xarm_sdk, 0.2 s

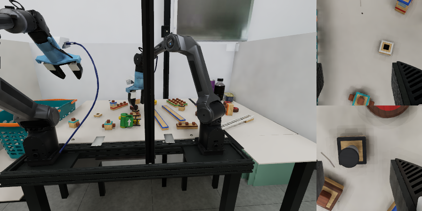R 358 -12 60, 14 13 -98, 69 -73 0, 58. L 223 269 233, 65 -8 -76, -12 -99 1, 59. Camera -494 -54 318, 95 -8 -31, -9 -100 0
right.set_servo_cartesian([358.1, -11.9, 59.7, 179.8, -10.9, 43.6])
right.set_gripper_position(516)
left.set_servo_cartesian([223.0, 268.7, 233.4, 179.6, -40.8, -6.8])
left.set_gripper_position(524)

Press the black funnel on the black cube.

right.set_servo_cartesian([359.3, -0.3, 54.5, 180.1, -11.2, 44.6])
right.set_gripper_position(530)
left.set_servo_cartesian([219.5, 272.5, 235.4, 179.5, -41.1, -5.4])
left.set_gripper_position(531)
